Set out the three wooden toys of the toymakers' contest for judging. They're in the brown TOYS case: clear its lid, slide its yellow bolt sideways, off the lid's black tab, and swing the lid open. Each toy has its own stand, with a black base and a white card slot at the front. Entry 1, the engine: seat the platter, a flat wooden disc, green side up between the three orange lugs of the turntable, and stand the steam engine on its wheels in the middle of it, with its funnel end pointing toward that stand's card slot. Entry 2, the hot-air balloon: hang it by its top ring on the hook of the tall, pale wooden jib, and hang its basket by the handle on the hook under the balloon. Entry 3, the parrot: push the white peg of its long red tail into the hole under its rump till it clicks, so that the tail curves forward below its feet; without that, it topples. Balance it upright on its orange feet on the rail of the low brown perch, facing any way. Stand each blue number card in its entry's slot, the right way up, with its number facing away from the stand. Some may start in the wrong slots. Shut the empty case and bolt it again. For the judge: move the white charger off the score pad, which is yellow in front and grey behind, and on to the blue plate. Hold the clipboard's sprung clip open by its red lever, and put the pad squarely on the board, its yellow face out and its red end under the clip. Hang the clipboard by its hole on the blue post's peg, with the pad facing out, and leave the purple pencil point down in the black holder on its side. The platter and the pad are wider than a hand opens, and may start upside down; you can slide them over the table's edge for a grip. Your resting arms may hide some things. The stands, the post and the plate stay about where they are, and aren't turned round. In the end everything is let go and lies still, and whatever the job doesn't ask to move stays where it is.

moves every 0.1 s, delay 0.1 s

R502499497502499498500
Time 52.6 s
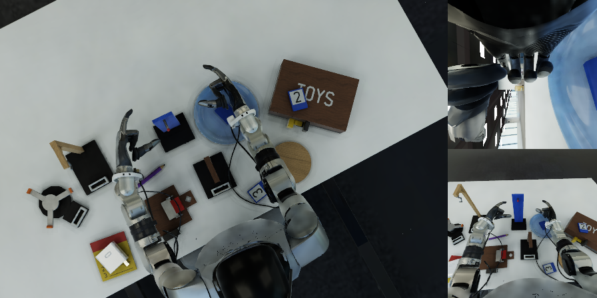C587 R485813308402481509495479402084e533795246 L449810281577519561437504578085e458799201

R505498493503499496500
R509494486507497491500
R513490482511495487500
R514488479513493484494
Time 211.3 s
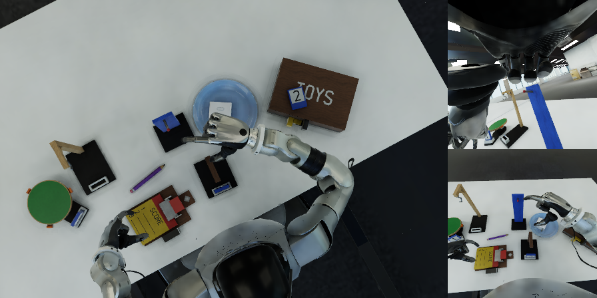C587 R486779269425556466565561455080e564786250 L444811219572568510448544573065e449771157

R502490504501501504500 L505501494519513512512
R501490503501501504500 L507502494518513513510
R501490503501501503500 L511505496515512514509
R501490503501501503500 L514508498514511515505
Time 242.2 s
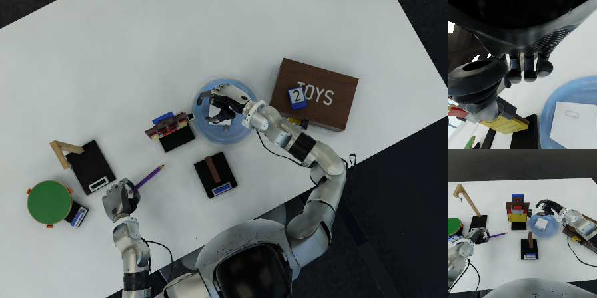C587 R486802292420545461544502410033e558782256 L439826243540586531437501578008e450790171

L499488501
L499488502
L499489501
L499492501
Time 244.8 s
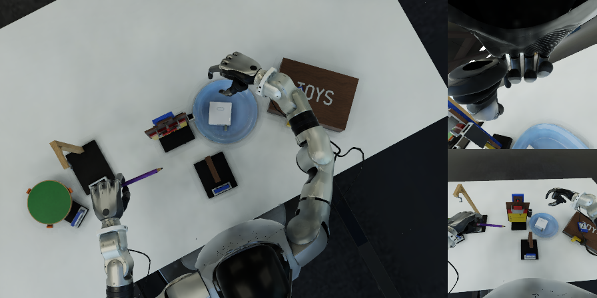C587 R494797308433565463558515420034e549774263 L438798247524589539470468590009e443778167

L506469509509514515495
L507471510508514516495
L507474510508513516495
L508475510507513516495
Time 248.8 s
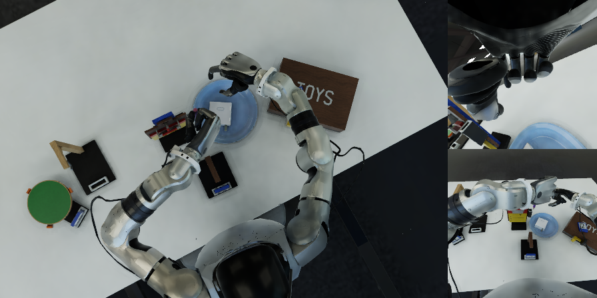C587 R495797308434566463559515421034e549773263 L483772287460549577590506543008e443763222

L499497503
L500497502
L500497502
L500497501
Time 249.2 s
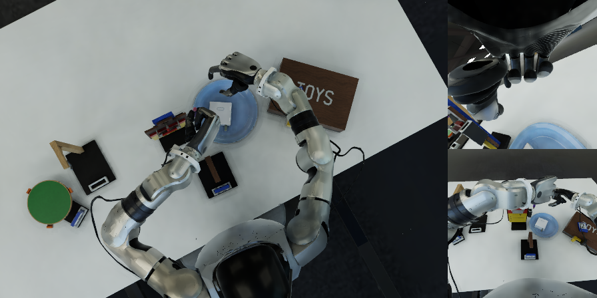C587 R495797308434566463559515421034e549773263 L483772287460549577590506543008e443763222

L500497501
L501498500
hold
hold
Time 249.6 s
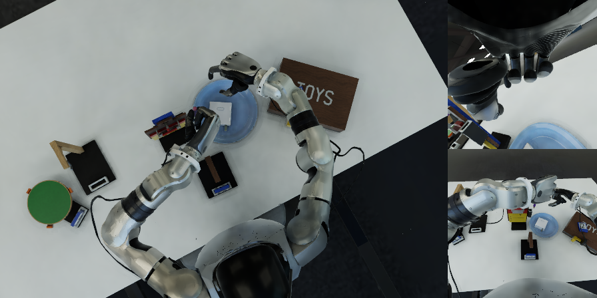C587 R495797308434566463559515421034e549773263 L483772288460549577590505543008e443763222

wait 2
L499501500500500501495
L497502501
L495506501499499503495
L492509500498499504495
L491511500497499505495
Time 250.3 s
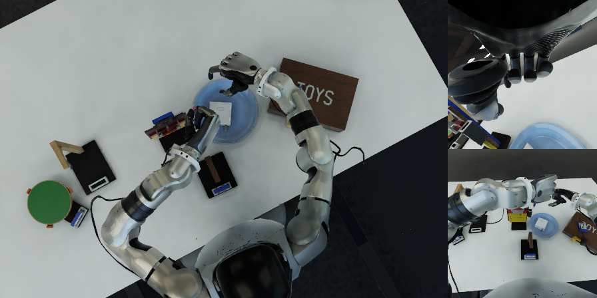C587 R495797308434566463559515421034e549773263 L482772288459548578590506544008e443763222

L492511500497500504495
L494509500497500503495
L496507499
L497509499
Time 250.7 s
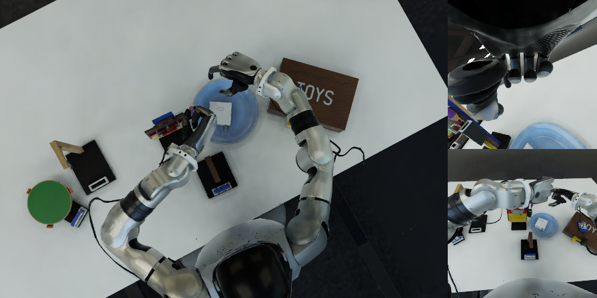C587 R495797308434566463559515421034e549773263 L480774288457548577589510544008e442763221

L497510499
L497513499
L497513499
L497514499
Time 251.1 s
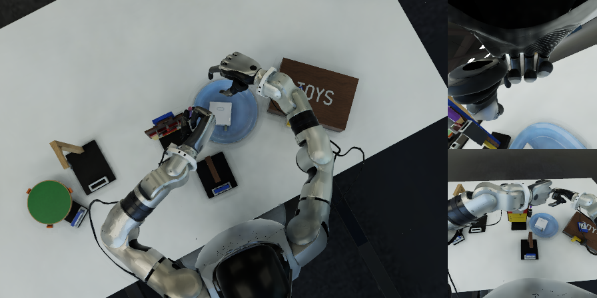C587 R495797308434566463559515421034e549773263 L479777288456548576589511545008e442764221

L497514498
L498514498
L499513498
L500511498
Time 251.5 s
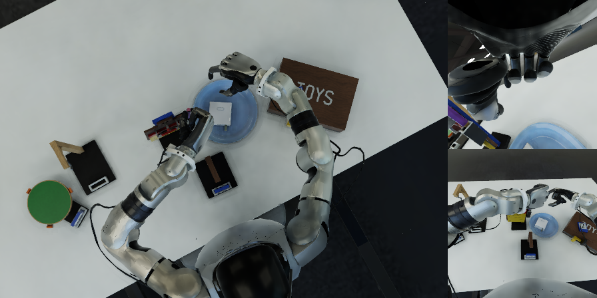C587 R495797308434566463559515421034e549773263 L478781288456549575589511545008e442766220

L502510499
L502511499
L503511499
L501510499
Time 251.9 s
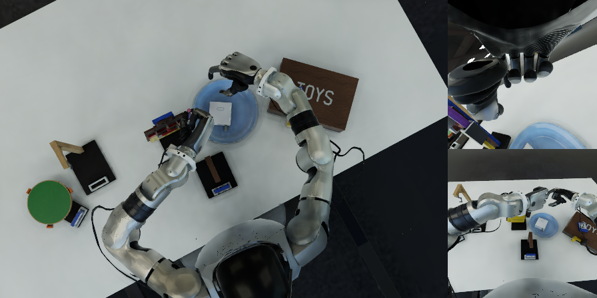C587 R495797308434566463559515421034e549773263 L478784288456548576589511545008e442768219

L502509499
L501507499
L501506499
L501504499
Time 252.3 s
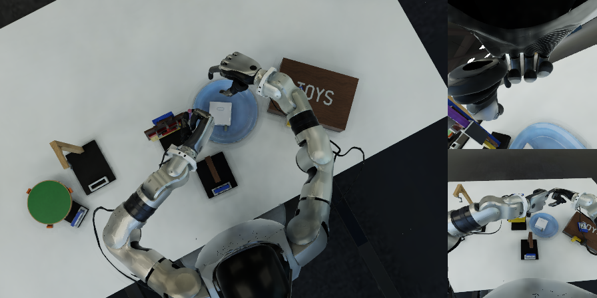C587 R495797308434566463559515421034e549773263 L479785288456548576589511545008e442769219

L501504499
L501504499
L501504499
L501503499
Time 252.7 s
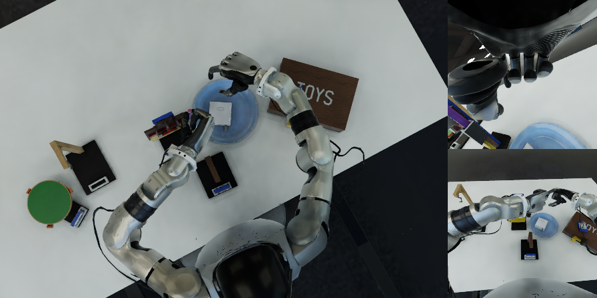C587 R495797308434566463559515421034e549773263 L479785288456548576589511545008e442769219

L500502499
hold
hold
hold
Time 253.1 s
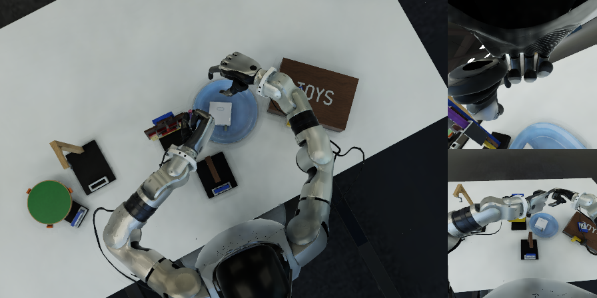C587 R495797308434566463559515421034e550773263 L479786288456549576589511544008e442769219

hold
R507499497501499500505 L500500500500500500514
R515499495503499499505 L500500500500500500510
R527497490505498497508 L500500500500500500515
R533495489507497497507 L500500500500500500511
R532494489508497497500 L500500500500500500507
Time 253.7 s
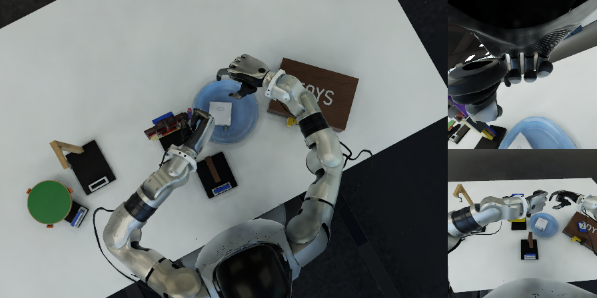C587 R502798306438570465561515422039e556773261 L479786288456549576589511544018e442769219

R532493490509496497508
R535494492510497496507
R539495493510497494505 L500499500
R525496495507498497500
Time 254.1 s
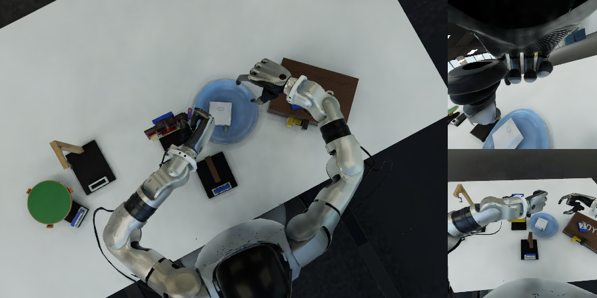C587 R515797303443577471564519426046e566770257 L479786288456549576589511544020e442769219

R526496499508498495508 L501498497
R531498502509499493508 L502496495
R538498504510500491505 L503495494
R539500510511502489508 L505490489
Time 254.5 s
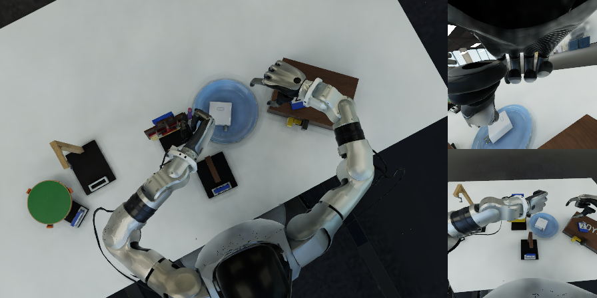C587 R524795303450583477568522430051e570767255 L479785287456548576589512544020e442769219

R539501516512503487508 L507485484
R530501514509504489505 L507486486
R528503517509506488508 L507488488
R526504522510508486508 L506489490
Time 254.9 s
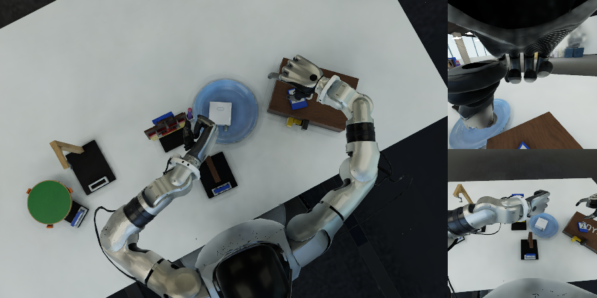C587 R536795308462592491570521431060e571764255 L481781283456549576589511544020e441767218

R525505528510511483511 L504491493
R522509528508514483509 L503494496
R516512524506517484511 L500497499
R512512520506518486508 L499498500
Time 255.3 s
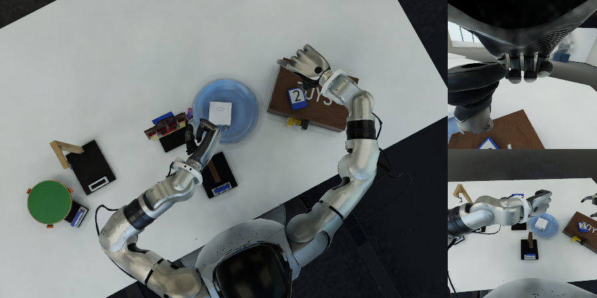C587 R542796316478597504565518426071e570763256 L482780281456549576589511544020e441767218

R508511511503520488505
R509510506502522489500
R508508496500523492500
R507506490500524495500
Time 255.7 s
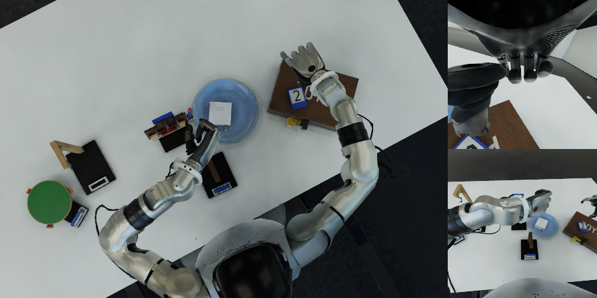C587 R544801319495599509549511414075e572765254 L482779281456549576589511544020e441767218

R509506482498524497500
R508505478497523499500
R507501484498516500500
R506500486499513501500
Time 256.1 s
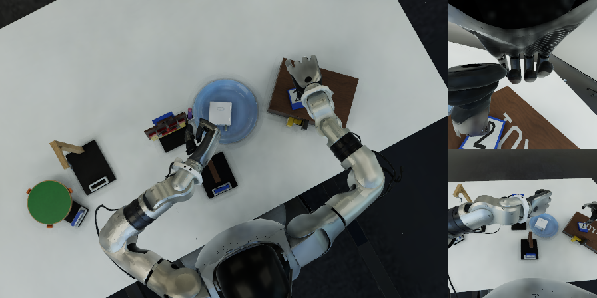C587 R545805312500600505527505404075e576766251 L482779281456548576589511544020e441767218

R507501487499511500500
R508502486499510500500
R507500489499509500500
R507499491499507500500
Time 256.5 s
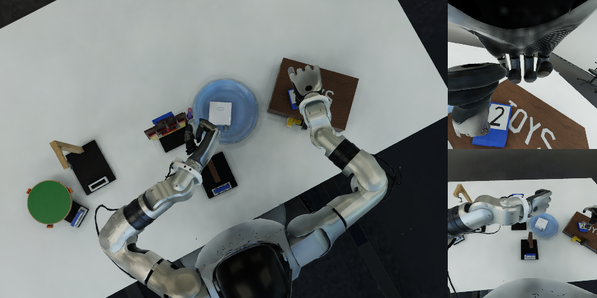C587 R546806307500600502515502401075e577766249 L482779281456548576589511544020e441767218

R506499494500505500500
R507500495500505499500e503504495
R506500495500505499500e502504496
R506499495501505499500
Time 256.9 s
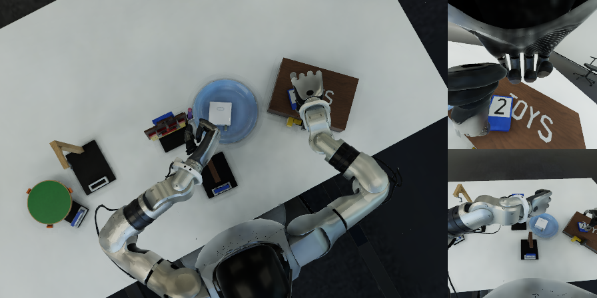C587 R547807304499600499510499400075e578766248 L482779281456548576589511544020e441767218

R505498495501504499500
R506498497501503499500
R506497500502502499500
R506498501
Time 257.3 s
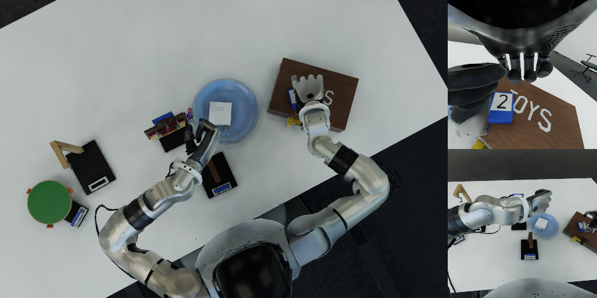C587 R547807302498600498507498400075e578767247 L482779281456548576589511544020e441767218

R505498501
R505498502
R505499501
R503499501
